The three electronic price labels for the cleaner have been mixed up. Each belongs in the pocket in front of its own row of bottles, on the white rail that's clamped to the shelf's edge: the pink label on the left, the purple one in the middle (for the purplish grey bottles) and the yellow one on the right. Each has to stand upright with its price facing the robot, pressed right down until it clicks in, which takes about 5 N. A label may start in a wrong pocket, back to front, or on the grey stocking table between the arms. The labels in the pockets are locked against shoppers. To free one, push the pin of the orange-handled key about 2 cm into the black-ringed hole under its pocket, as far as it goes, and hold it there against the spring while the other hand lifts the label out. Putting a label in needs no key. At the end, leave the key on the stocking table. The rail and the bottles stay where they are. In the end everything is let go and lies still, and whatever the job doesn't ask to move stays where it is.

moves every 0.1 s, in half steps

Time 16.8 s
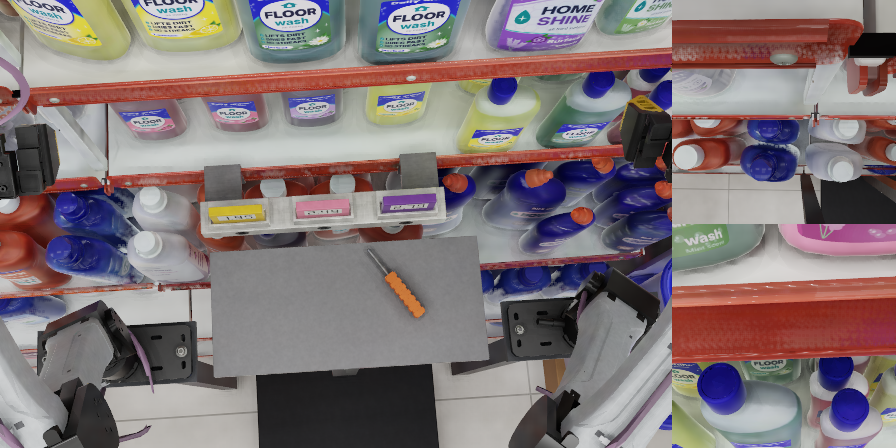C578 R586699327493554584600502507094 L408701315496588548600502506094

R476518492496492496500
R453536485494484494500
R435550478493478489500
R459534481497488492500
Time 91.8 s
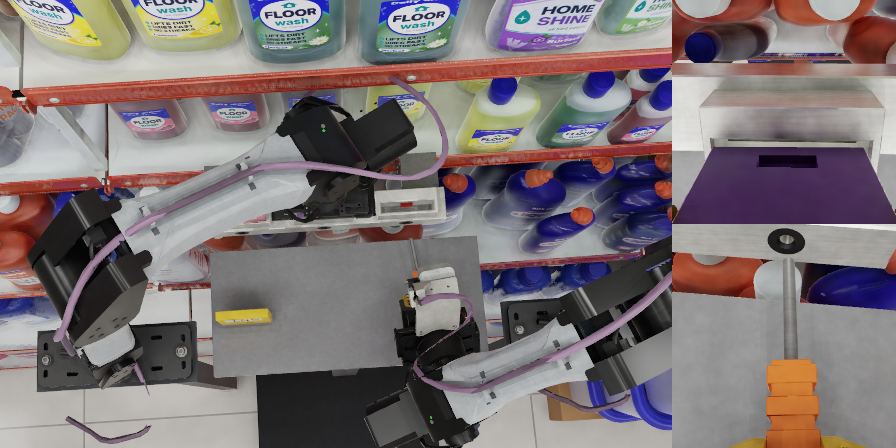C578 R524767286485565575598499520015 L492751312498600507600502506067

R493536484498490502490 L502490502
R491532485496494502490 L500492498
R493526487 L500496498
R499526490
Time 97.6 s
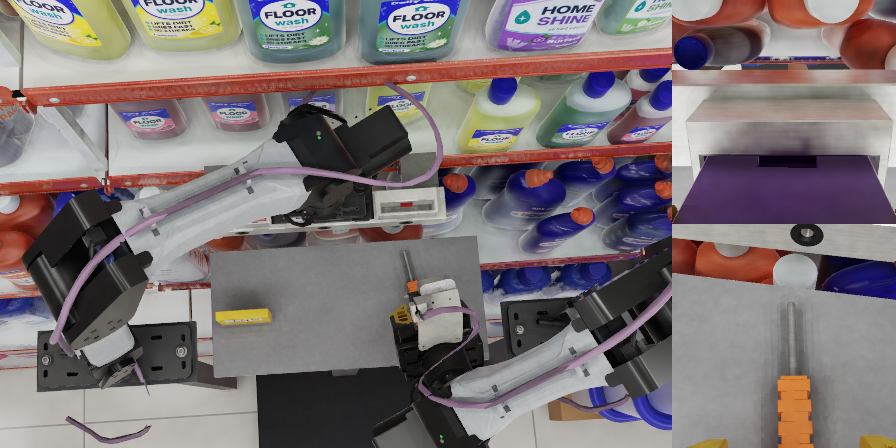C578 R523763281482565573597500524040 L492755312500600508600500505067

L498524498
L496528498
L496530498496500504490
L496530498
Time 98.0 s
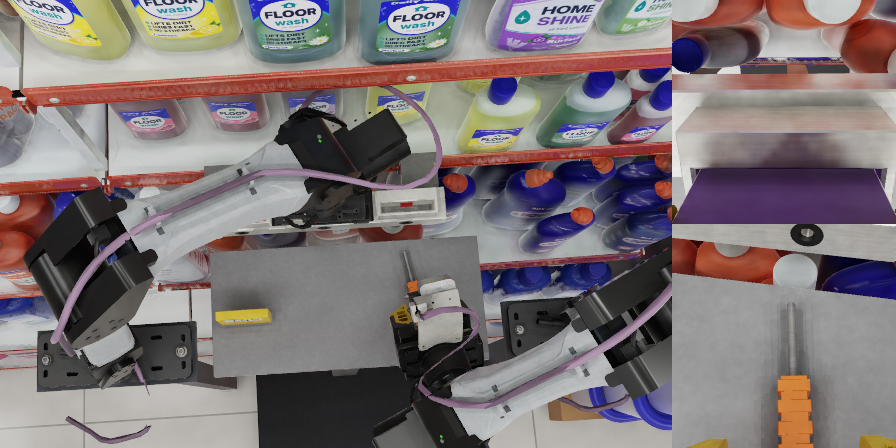C578 R523763281482565573597500524040 L492758312500600507600500505067

L496520496
L496516496
L496516496
L496516496
L496516496
L494516496
L494516496
L494516496
L494516496
L494516496
L494516496
L494516496
L494516496
L496506498498500502490
L498496502500500502490
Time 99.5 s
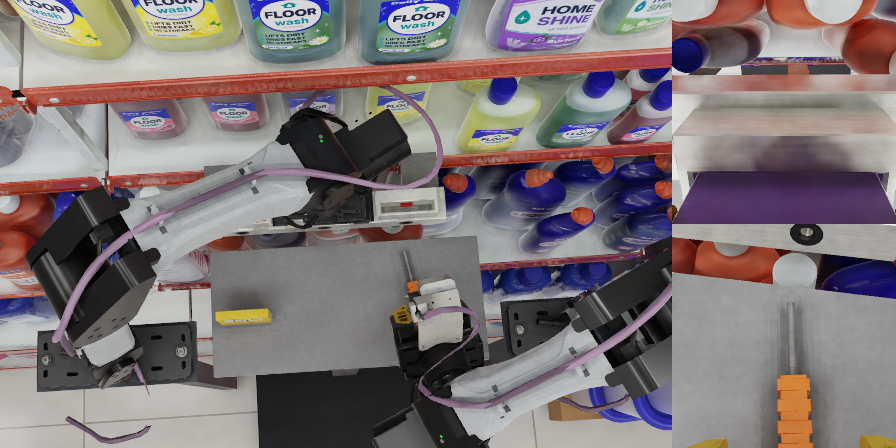C578 R523763281482565573597500524040 L492758312500600507600500505067

L498496500500500502519
L500496502500500500519
L500496502500500500514
L500496502
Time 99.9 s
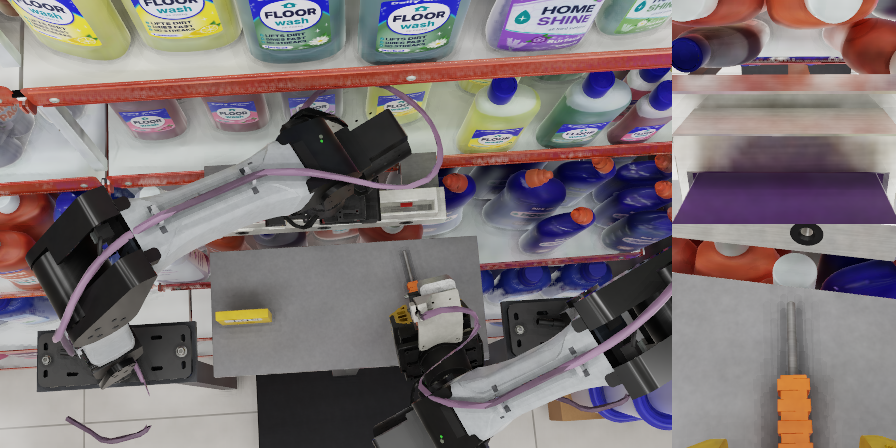C578 R523763281482565573597500524040 L492758312500600507600500505085

L500496502
L500496502
L500496502
L500496502
L500474502
L500452502
L494442494
L485442483
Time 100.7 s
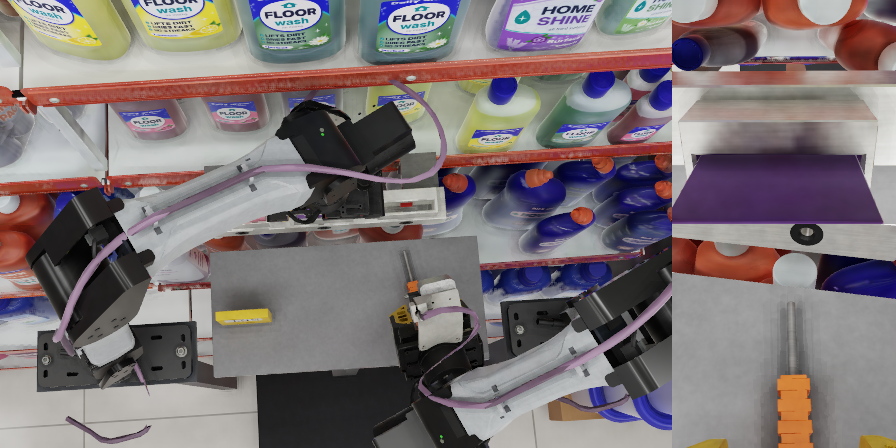C578 R523763281482565573597500524040 L493753312500600507600500505085

L463462455502500502500
L452470437
L456482443
L454494443506498500500
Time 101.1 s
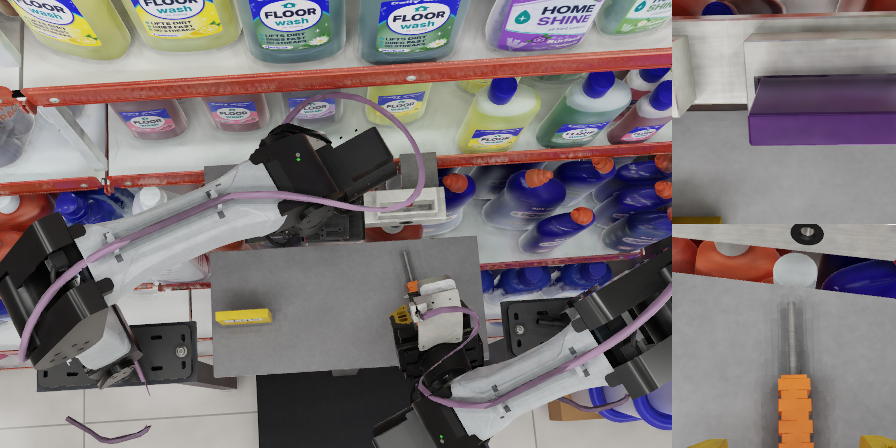C578 R523763281482565573597500524040 L486750304499600507600501504085

L454506443506496500500
L450510435508496499500
L452508437510496495506
L456506443513494493506
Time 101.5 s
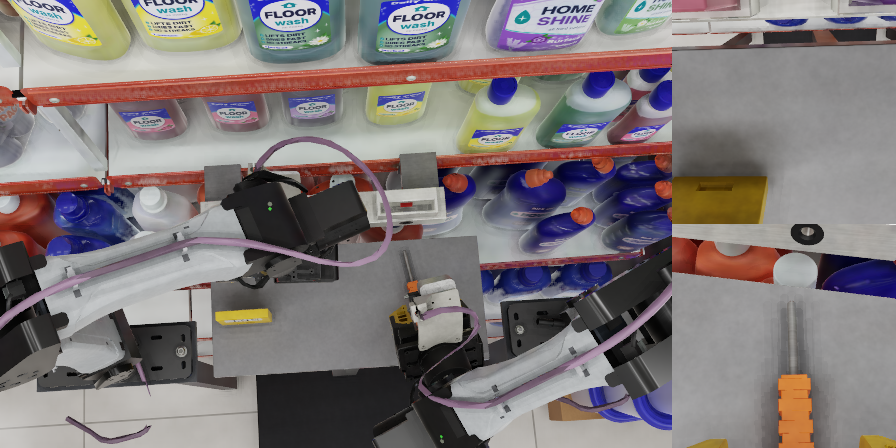C578 R523763281482565573597500524040 L477753292497600507600503502089

L459508449512494495500
L472504466510492495500
L478504474510492497500
L479504479510492497500
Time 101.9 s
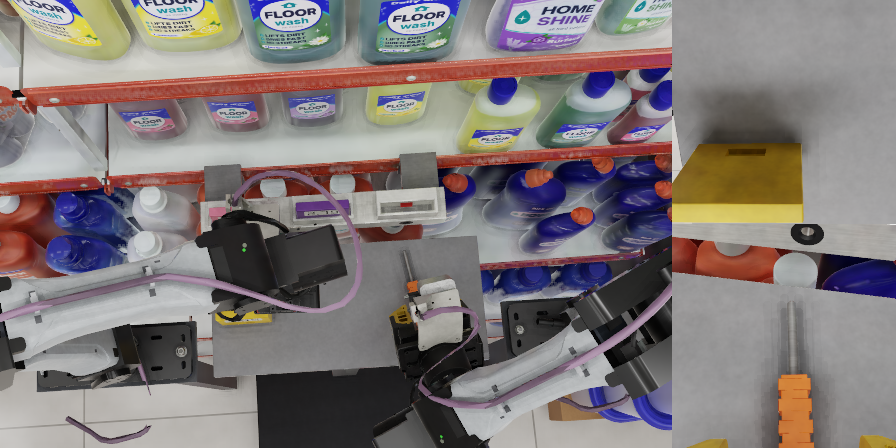C578 R523763281482565573597500524040 L472754284498600509600502503091

L478506476508494497500
L479504481508494497500
L483502487508494497500
L487502489508496497500
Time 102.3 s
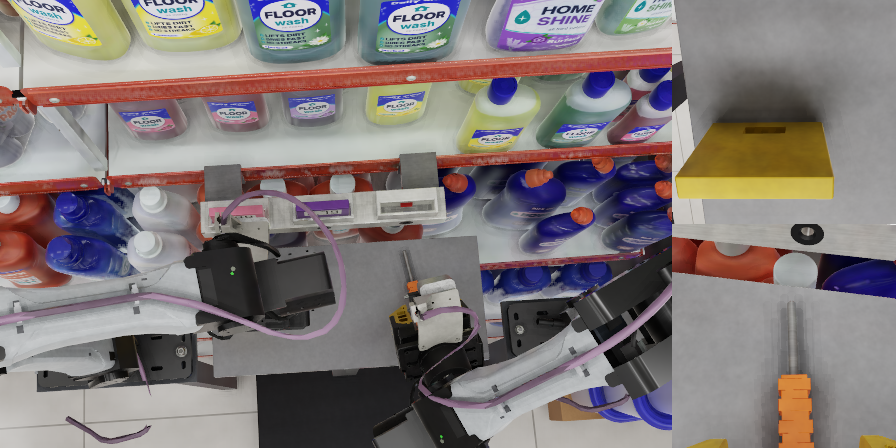C578 R523763281482565573597500524040 L469755280498600510600502504091

L487502491508496497500
L485500491508496497500
L486500493506496496500
L486500493506496498500
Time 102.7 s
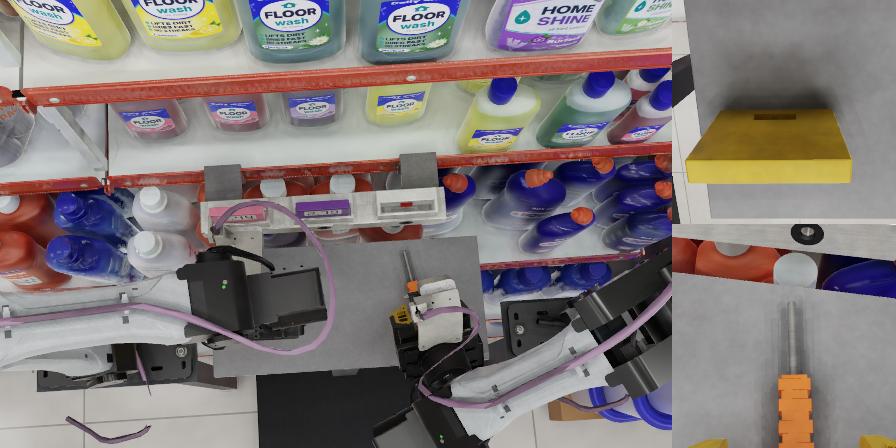C578 R523763281482565573597500524040 L468756278499599510600501504091

L488500499506496498500
L490500501506496498500
L492498503506496498500
L494498504506498498500
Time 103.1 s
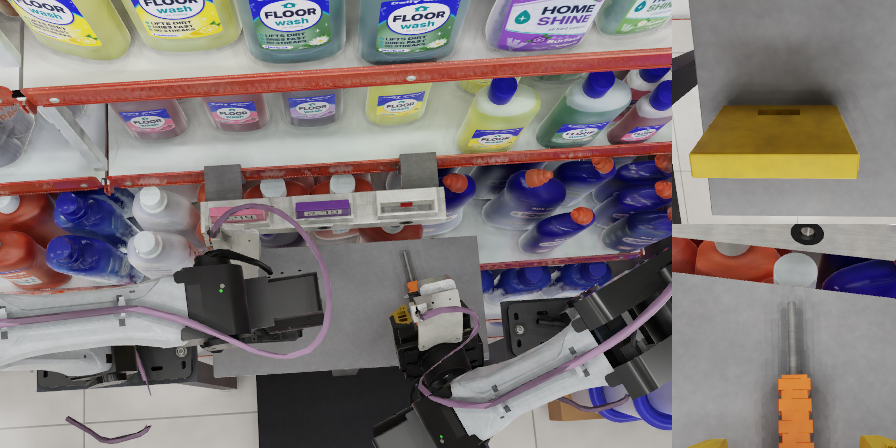C578 R523763281482565573597500524040 L467756277499599510600500505091

L494498506506498500500
L494498506506500500500
L494498504
L494498502
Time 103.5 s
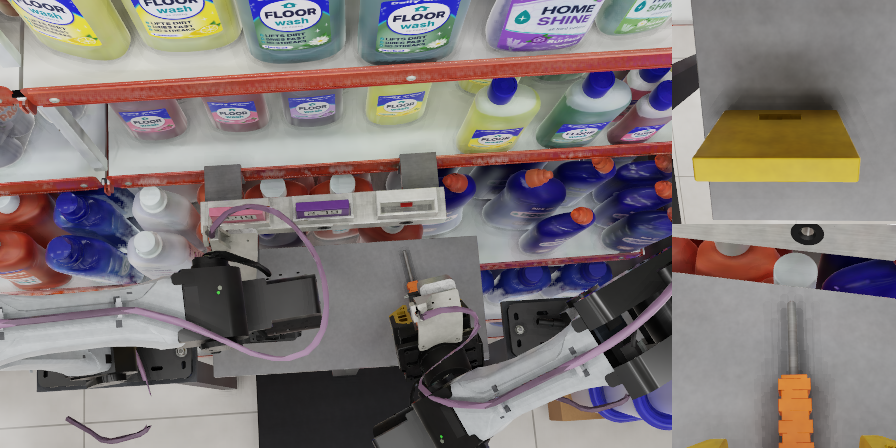C578 R523763281482565573597500524040 L467756277499599512600500505091

L496500502
hold
hold
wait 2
L496520504
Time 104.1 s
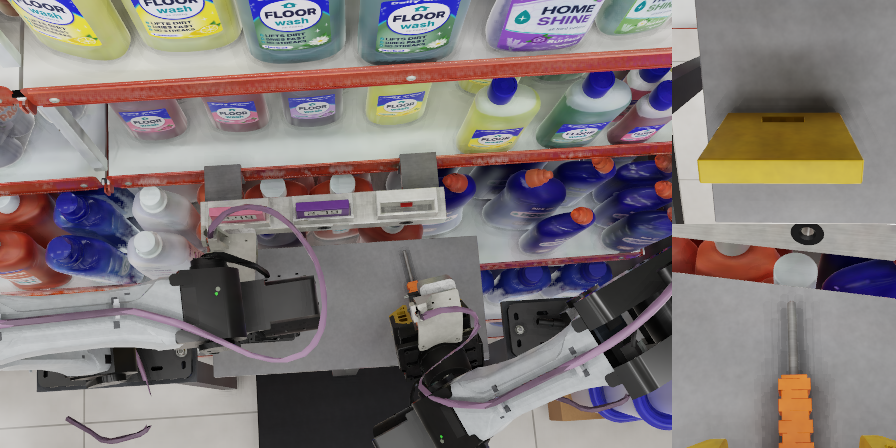C578 R523763281482565573597500524040 L466756278499599513600500505091

L491538507500504500500
L495544508
L507536511500504494500
L519524509501504490500
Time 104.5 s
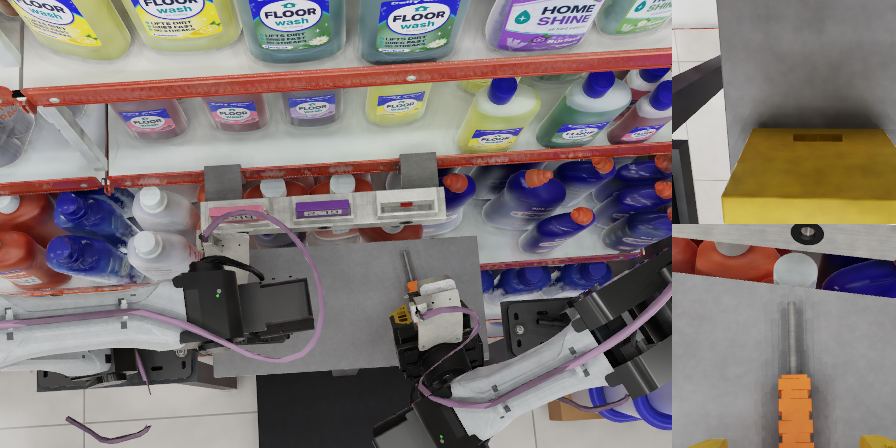C578 R523763281482565573597500524040 L463762278496599513600504504091

L520522507501502490500
L516524505500502494500
L516524505500502494500
L516518505500502494500
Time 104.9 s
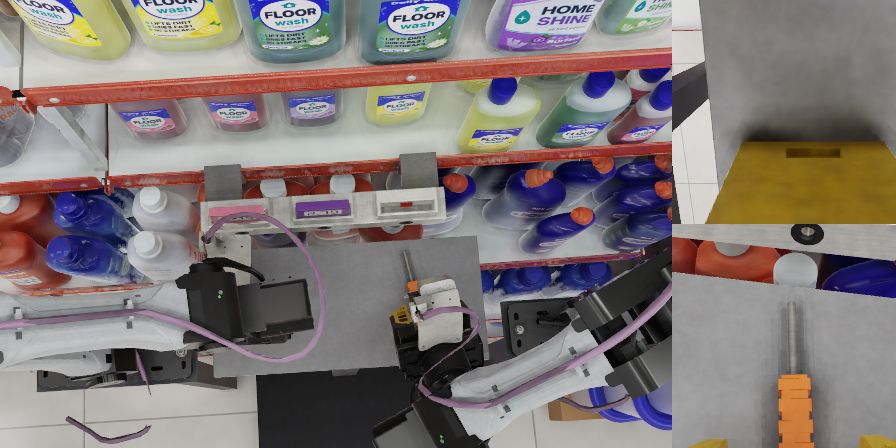C578 R523763281482565573597500524040 L463766278497599513600503504091

L516510505500502494500
L516502505
L514502505
L512502505
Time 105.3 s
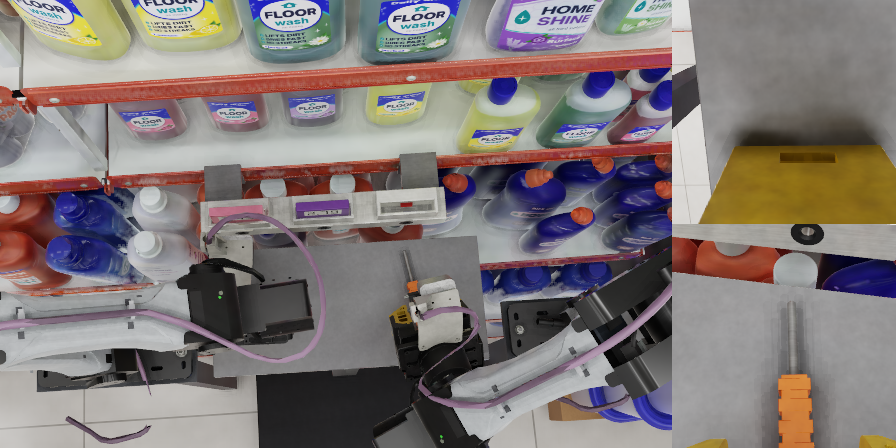C578 R523763281482565573597500524040 L464767278498599513600501503091

L512502505
L510500505500500498464
L508500503500500498464
L504498502500500498481
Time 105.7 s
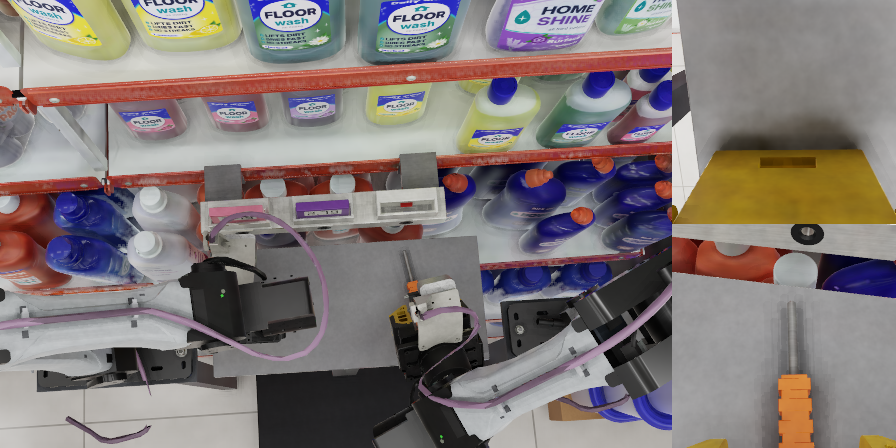C578 R523763281482565573597500524040 L465767279499599513600501503067

L504498500500500498488
L504498500500500498488
L504498500500500498488
L504472500
L504446500
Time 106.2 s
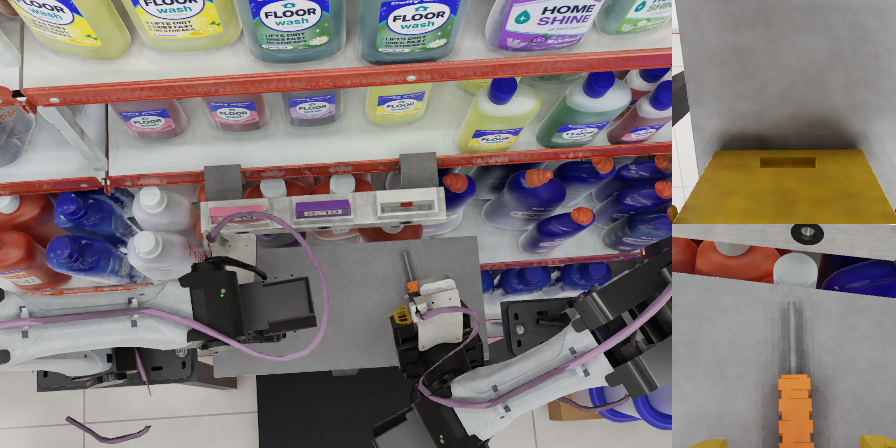C578 R523763281482565573597500524040 L465766279499599513600500503067

L512422505
L514414507
L533422516498500506490
L551430523497500510490
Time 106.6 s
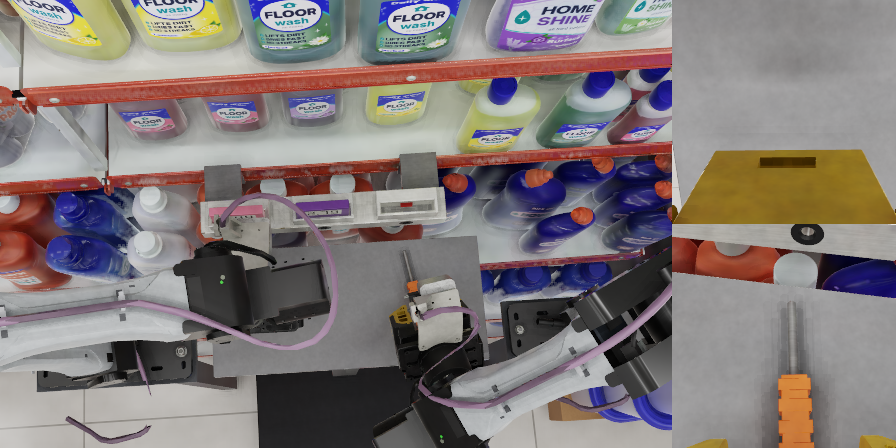C578 R523763281482565573597500524040 L473753281504599514600496504067

L560448528497500512490
L560458528497502508490
L554464528497502508490
L531476516497502508490
